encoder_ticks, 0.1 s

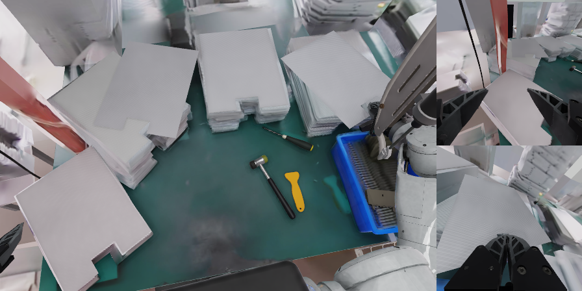R joints -108 -59 130 -105 -2 35 37, 416 -544 131, 82 -18 -54, 3 -93 36, 0. L joints 140 -60 -167 -128 -29 45 -68, 256 415 253, 75 -29 -59, -37 -93 -2, 79. Camera 97 0 790, 40 -9 -91, -21 -98 0
822,1379,3531,850,2025,2444,2471,0,3644,1361,145,591,1717,2561,1270,79

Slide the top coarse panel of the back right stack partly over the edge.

813,1381,3519,862,2017,2419,2466,0,3644,1361,145,591,1717,2561,1270,79
